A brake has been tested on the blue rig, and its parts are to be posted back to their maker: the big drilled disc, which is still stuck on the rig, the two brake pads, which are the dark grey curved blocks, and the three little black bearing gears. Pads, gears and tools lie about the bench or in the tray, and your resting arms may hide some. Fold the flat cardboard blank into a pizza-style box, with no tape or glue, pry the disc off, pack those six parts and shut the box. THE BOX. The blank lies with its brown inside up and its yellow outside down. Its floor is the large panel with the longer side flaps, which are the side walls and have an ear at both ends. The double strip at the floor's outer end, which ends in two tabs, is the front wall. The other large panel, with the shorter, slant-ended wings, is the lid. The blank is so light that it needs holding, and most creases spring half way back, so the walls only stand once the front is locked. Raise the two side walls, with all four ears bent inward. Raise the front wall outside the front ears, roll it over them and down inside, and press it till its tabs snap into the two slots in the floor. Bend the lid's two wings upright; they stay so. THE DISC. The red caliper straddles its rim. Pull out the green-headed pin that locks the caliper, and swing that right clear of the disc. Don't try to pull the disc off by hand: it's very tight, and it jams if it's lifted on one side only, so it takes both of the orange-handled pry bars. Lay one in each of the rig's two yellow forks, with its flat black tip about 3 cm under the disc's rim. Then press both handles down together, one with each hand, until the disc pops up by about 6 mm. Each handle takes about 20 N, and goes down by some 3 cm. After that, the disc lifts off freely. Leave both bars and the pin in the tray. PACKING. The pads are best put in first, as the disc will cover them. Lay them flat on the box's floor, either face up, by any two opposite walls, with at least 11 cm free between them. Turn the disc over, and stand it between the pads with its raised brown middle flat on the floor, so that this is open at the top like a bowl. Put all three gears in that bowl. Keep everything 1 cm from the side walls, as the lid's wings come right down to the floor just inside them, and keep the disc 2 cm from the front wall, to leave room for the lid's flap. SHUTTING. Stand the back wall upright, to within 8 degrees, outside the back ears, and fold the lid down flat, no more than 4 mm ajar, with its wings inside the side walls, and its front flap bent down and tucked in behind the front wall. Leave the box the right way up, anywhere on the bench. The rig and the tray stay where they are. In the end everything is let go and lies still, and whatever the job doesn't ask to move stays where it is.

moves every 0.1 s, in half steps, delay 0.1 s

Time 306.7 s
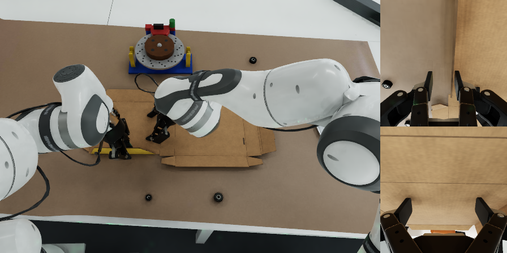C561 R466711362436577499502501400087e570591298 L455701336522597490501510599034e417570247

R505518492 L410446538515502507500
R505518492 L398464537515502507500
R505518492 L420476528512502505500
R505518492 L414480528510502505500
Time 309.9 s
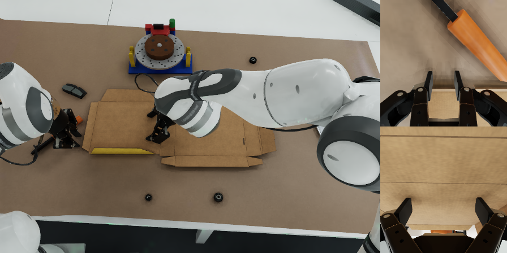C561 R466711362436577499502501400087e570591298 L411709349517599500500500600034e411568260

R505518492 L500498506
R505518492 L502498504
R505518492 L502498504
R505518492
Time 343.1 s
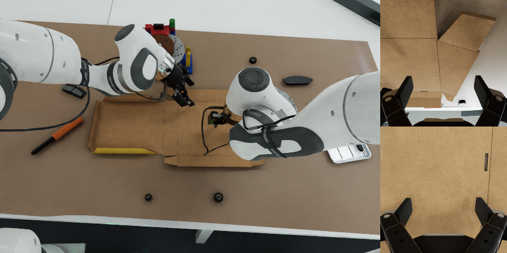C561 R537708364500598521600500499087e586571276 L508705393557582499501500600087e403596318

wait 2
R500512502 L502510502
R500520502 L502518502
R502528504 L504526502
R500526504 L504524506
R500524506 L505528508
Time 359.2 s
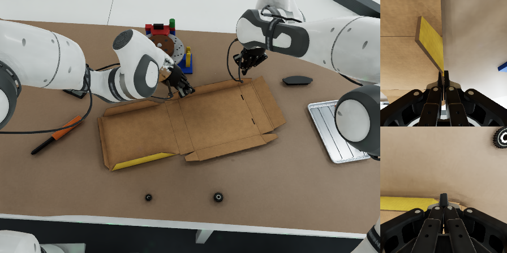C561 R555700416492600497596509527000e589595309 L507703398555582514475500597004e407592314

R505528486
R508516469
R511504457
R512496447
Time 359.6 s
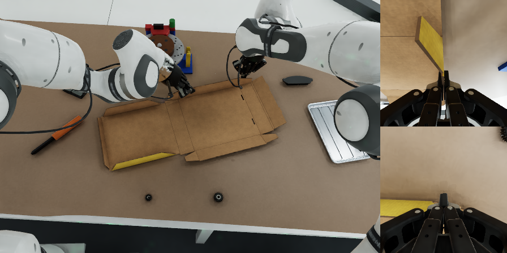C561 R555705414492600497596509527000e589594308 L507703398556582514475501597004e407592314

R512490443
R512490439
R512492437
R510494439
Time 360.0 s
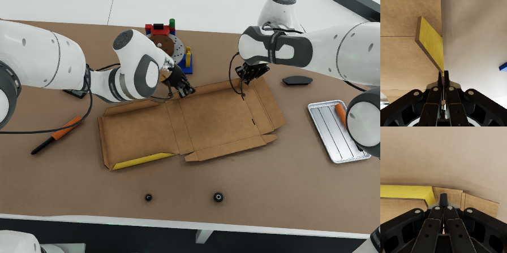C561 R557705406492600497596508527000e590589304 L507703398556582514475500597004e407592314

R508494443
R517464435
R527434424
R524428414504498500500
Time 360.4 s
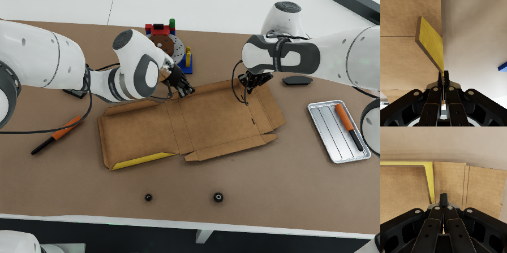C561 R559703397493600497596508526000e591583297 L507703398556582514475500597004e407592314

R515434405506498500500
R505452407506498500500
R493474406508498499500
R488490409510500499500
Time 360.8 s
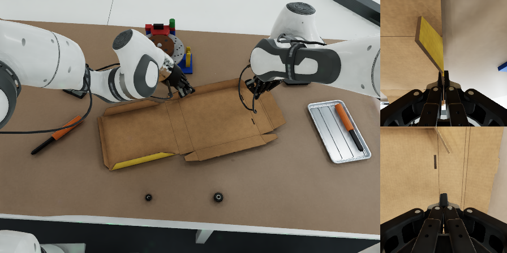C561 R561695384493600498596507527000e592574284 L507703398556582514475500597004e407592314

R482498411510500499500
R480498409510502497500
R475494408510504497500
R474490412510504497500
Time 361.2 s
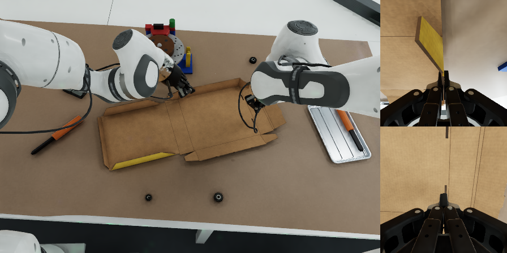C561 R559696368495600501596505528000e593569271 L507703398556582514475500597004e407592314

R474488412512504499500
R476488410512504499500
R476488411512504499500
R474488412512504499500
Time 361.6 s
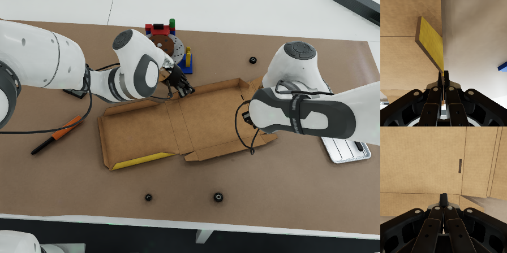C561 R557697356496600503596502528000e593566262 L507703398556582514475500597004e407592314

R472486412512502499500
R472484422512502499500
R473500434510502501500
R474512448510504501500
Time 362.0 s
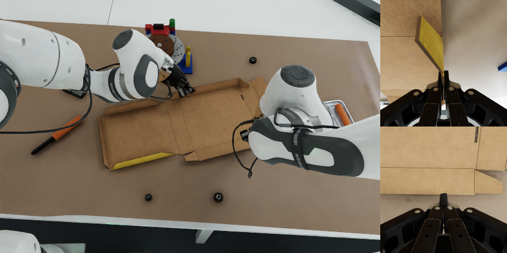C561 R555698341499600507596499529000e593565250 L507703398556582514475500597004e407592314

R476514468508504503500
R477522486506504504500
R476522500504502504500
R474522508
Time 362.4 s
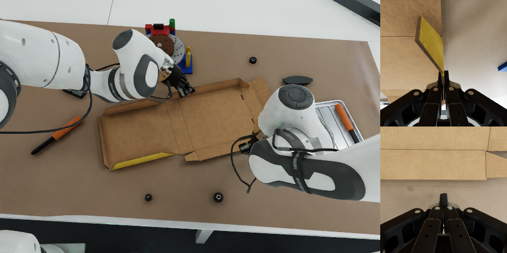C561 R554702335499600509596498528000e593565247 L507703398556582514475500597004e407592314

R473522512
R471524514
R471524516
R473524518
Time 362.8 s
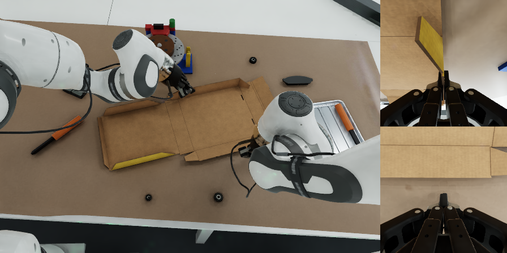C561 R554705334499600510596499528000e593565248 L507703398556582514475500597004e407592314

R473522518
R475522520
R477516520
R477512520
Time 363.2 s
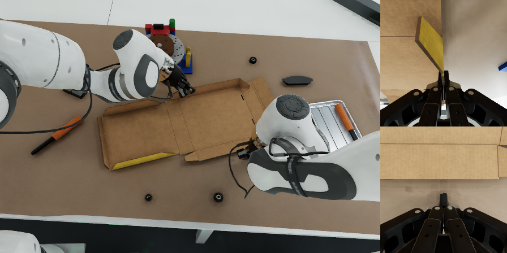C561 R553708334498600509596500527000e592565251 L507703398556582514475500597004e407592314

R479506522
R479502522
R481502521
R481502521
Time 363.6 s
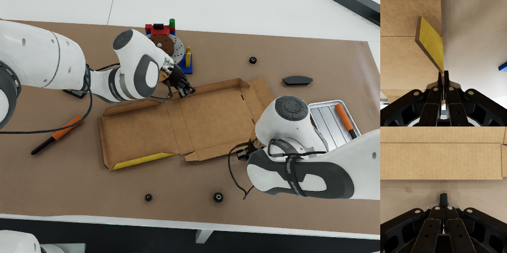C561 R553709334498600509596500527000e592565252 L507703398556582514475500597004e407592314

R481502519
R483502517
R489502513
R494500506
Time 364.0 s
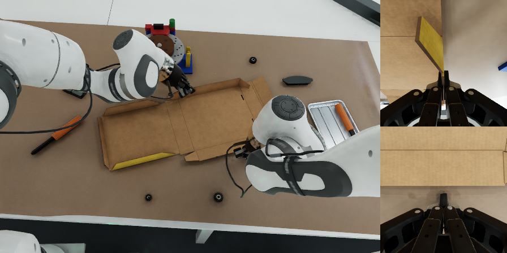C561 R551709336498599510596499527000e591565254 L507703398556582514475500597004e407592314

hold
hold
R504496498
R504496498
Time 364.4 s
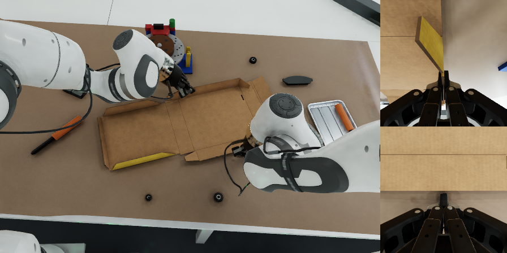C561 R550709337497599510596500527000e591565256 L507703398556582514475500597004e407592314

R504496498
R504496498
R504496498
R504496498
R504496498
R504496498
R504496498
R504496498
R504496498
R504496498
R504496498
R504498498
R504500496
R504500496
R502500496
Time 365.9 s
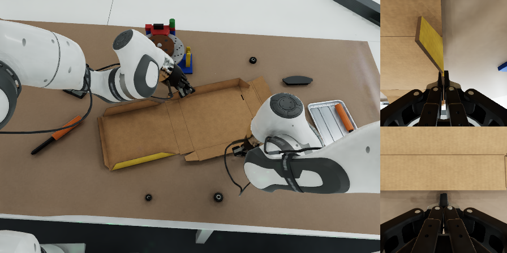C561 R551709337497599510596500527000e591565255 L507703398556582514475500597004e407592314

hold
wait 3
R496500506 L500502498
R495500510 L500504498
R493500517 L500506498
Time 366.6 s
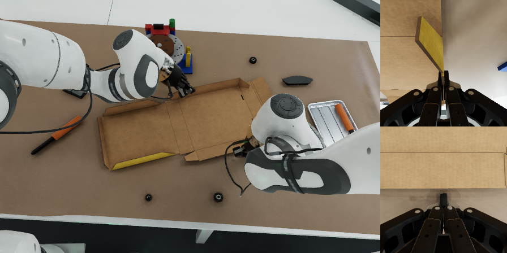C561 R551709336498599510596499527000e591565255 L507703398556582514475500597004e407592314

R489500521 L500506498
R489500521 L500506498
R491502517 L500506498
R491500517 L500506500
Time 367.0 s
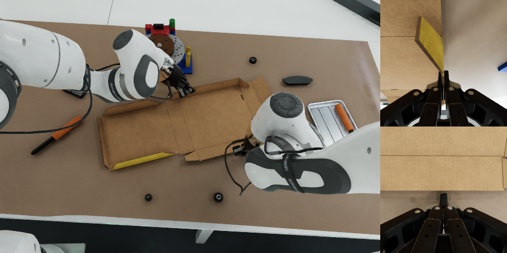C561 R551708337498599511596499528000e591565255 L507704398556582514475500597004e407592314

R491494517 L502506500
R491488521 L502504500
R490482523
R490480525
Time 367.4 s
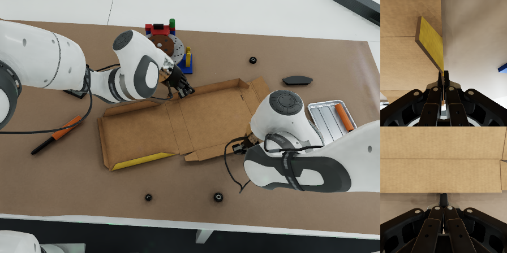C561 R550707338498599511596499528000e591565255 L507704398555582514475500597004e407592314

R490478527
R486478533
R487480537
R485488539
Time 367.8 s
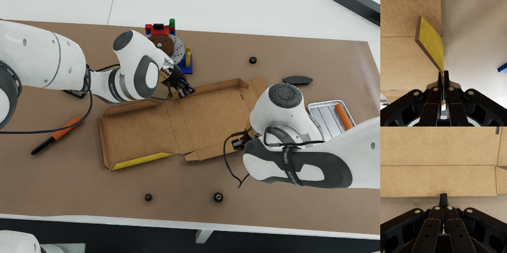C561 R550704341498599511596499527000e591565255 L507704398555582514475500597004e407593314

R487496543
R505506514498500504500
R523514482496500506500
R539522459495500508500
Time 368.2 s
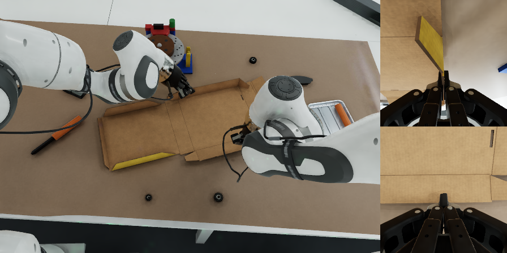C561 R549702344498599511596499526000e592565254 L507704398555582514475500597004e407593314

R548520442495498512500
R555510460499496512500
R559504480503496512500
R558500502505496510500
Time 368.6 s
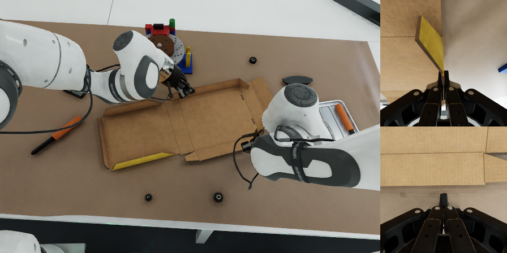C561 R558705337496600507597502526000e593565251 L507704398555582514475500597004e407593314

R557502516505498510500
R558506522503498510500
R558508526503498510500
R556508528503498510500
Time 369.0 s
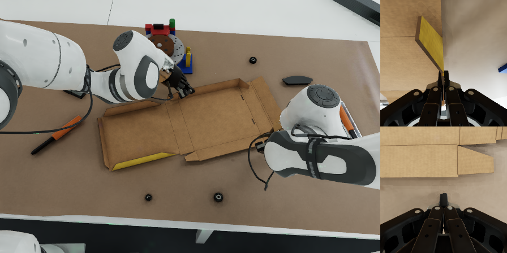C561 R567705338493600507596505526000e596564249 L507704398555582514475500597004e407593314

R554510526503498508500
R532506534502498506500
R513504539502498504500
R495500546
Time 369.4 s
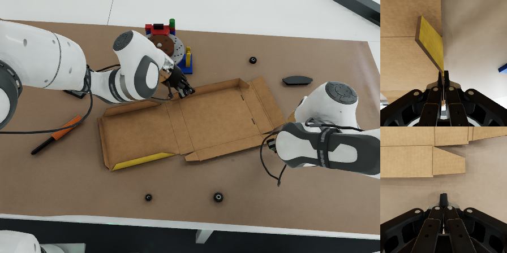C561 R575705340491599507596506526000e598564249 L507704398555582514475500597004e407593314

R488498555
R486496557
R486494555
R486492555
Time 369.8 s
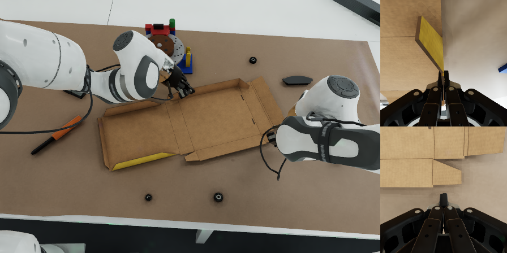C561 R574701346490599510596507526000e598564250 L507704398555582514475500597004e407593314

R486490555
R486492555
R486494555
R484500555
